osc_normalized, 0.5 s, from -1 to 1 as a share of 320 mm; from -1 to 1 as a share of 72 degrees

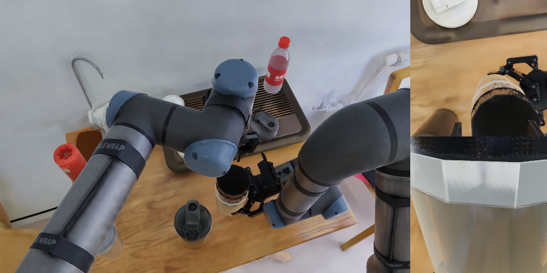R 366 -182 27, 1 94 -34, 100 -1 0, 78. L 397 -173 261, 0 0 -100, -15 -99 0, 58. Camera 70 -12 1007, 47 -16 -87, -32 -95 0

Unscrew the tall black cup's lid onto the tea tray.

[0.000, 0.000, 0.000, 0.000, 0.000, 0.000, 0.14, -0.251, 0.244, -0.044, -0.001, -0.001, -0.090, -0.33]
